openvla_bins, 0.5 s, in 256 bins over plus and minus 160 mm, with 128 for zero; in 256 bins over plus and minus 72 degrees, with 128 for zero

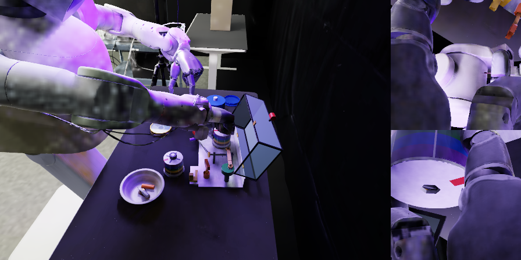R 105 17 914, 24 72 65, -94 33 -1, 68, tips -57 -54 197, -57 -139 202, -27 -77 97, -7 -80 92, 12 -87 82. L -54 -132 887, -24 96 16, 91 28 -30, 59, tips -53 59 191, -53 134 198, -27 81 97, -7 82 90, 12 88 79. Camera 653, 0 -78 -63

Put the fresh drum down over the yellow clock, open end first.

128 127 128 128 128 128 216 127 132 127 127 125 128 128 128 128 128 128 128 128 128 128 128 128 128 128 128 128 102 131 136 127 132 117 127 128 128 128 128 128 128 128 128 128
